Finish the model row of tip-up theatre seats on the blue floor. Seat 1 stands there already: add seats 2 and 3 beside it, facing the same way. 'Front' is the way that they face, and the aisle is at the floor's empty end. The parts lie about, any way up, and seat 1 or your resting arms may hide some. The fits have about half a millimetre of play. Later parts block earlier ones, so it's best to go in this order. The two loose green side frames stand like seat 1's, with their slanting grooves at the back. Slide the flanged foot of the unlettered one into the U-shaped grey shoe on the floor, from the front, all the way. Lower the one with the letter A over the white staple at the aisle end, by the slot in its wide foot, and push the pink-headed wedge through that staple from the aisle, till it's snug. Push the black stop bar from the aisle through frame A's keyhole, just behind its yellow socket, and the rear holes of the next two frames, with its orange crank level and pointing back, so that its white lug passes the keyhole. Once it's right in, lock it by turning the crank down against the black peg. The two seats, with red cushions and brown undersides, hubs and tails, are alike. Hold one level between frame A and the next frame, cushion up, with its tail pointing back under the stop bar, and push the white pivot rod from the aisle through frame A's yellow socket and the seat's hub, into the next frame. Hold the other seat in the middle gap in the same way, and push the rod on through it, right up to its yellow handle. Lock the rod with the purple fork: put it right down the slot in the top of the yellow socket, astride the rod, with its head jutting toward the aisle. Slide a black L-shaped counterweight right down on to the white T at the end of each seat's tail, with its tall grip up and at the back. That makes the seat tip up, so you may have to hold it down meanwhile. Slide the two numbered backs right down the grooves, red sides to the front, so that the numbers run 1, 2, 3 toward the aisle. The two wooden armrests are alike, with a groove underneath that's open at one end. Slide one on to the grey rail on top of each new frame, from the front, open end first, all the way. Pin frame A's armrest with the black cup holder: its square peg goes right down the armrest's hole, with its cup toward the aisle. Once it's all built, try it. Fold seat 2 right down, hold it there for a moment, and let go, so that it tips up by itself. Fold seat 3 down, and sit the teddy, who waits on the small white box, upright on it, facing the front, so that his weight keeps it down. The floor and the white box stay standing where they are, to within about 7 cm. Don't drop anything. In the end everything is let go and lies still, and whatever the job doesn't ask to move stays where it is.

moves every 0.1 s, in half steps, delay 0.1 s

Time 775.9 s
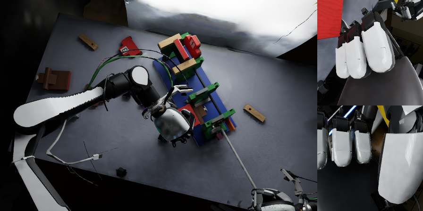C576 R581719232499600500591501542015 L520717293503600502546501411075

L536500518
L538498518
L528498512
L521498511
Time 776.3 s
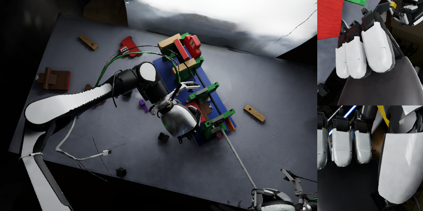C576 R581719232499600500591501542015 L525717296502600501546500411075

L518496509
L518496509501500503490
L517498507
L519496507
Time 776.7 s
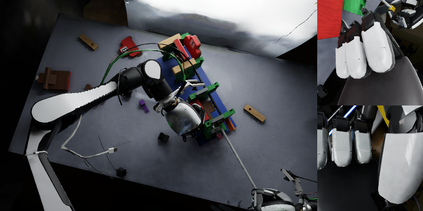C576 R581719232499600500591501542015 L528717297500600501546501411075

L516494508
L512494506
L507496504
L504498502
